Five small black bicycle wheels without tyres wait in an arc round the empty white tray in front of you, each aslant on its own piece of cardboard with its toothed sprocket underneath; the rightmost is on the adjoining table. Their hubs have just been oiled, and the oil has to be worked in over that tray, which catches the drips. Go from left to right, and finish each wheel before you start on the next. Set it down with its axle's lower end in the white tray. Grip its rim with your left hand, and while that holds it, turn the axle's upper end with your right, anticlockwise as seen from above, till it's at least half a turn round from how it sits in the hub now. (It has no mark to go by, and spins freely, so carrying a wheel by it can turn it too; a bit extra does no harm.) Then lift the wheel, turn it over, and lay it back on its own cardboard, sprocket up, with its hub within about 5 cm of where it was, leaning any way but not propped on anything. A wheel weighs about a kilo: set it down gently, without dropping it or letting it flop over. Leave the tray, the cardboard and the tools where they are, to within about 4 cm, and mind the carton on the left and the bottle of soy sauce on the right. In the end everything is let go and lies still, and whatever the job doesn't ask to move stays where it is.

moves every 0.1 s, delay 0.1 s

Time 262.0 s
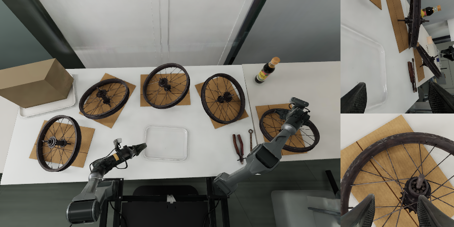C570 R671751337539588528582480446044 L474758302580532551544411489065

R512504493497500498500
R511503493497500498500
R511504493497501498500
R512503493497501498500
R512503493497501498500
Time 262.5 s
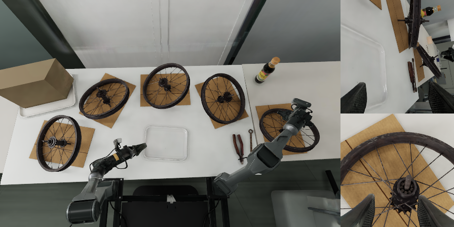C570 R675750335542587526582476447044 L474758302580532551544411489065

R511504493
R508504494
R505504496
R504504497
R504504497
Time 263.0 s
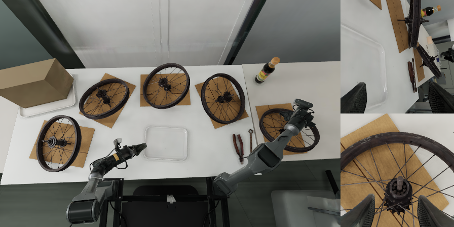C570 R677750334543587524581474447044 L474758302580532551544411489065

R503504497
R502503498
hold
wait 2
R504508501
R508517503
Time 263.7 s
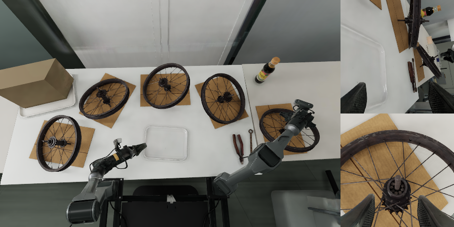C570 R678752334543587523581474447044 L474758302580532551544411489065

R512525505
R515529507
R513526506
R511522505501499500500
R509517505
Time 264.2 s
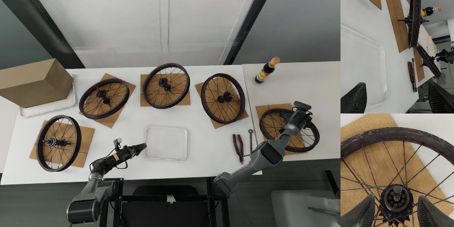C570 R682761335543588522581474447044 L474758302580532551544411489065

R508515505
R505508505502500500460
R503502505502500499460
R502498504502500499472
R502496504503500499492
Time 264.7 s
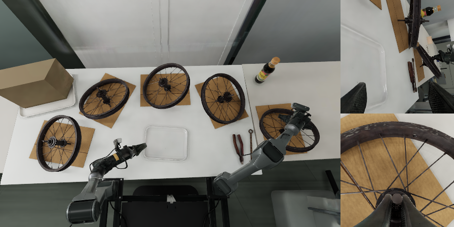C570 R684767335542588521582474448009 L474758302580532551544411489065

R502496505503500499492
R502496505503500499492
R504489506503500497492
R505482507504500495492
R506475507505499494492
R507469508506499492492
R507462508506499492492
R508454508507499491492
R507446508506499491492
R506439507506499491492
R507440507507499491492
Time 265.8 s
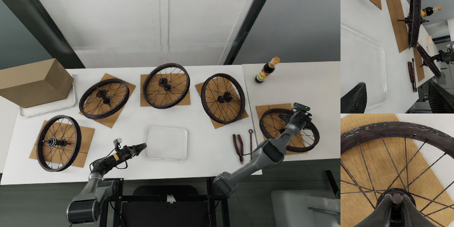C570 R684766335540589521582476448009 L474758302580532551544411489065

R507443507507499489492
R508448507507499489492
R507451506507499489492
R507451506507499489492
R507451507507499489492
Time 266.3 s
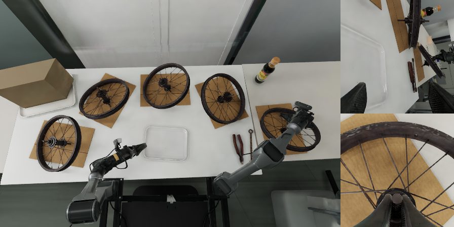C570 R684764335539590520582476447009 L474758302580532551544411489065

R507455506507499489492
R505463505505499491492
R503477503503499494492
R503492502501499497492
R502502501
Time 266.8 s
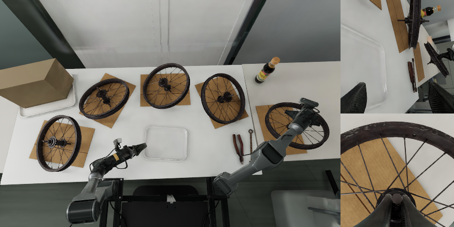C570 R686751337547584526580473446009 L474758302580532551544411489065

R501505501
R501505500
R501505500
R501504500
R500503501
hold
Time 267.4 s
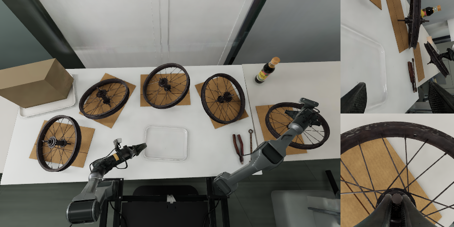C570 R686751337547584526580472446009 L474758302580532551544411489065

hold
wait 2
R493496501502499500492
R485493503503499500492
R473486505506497499492
R464477507509497499492
